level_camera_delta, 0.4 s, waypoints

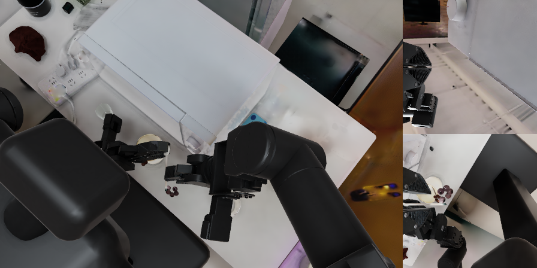R -64 805 119, -53 85 6, -84 -53 11, 23. L -88 854 195, 89 -45 7, -45 -87 17, 5. Camera 1124, 0 97 26, 100 0 0

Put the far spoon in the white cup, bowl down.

R488522500500500500499 L499500500502500500495
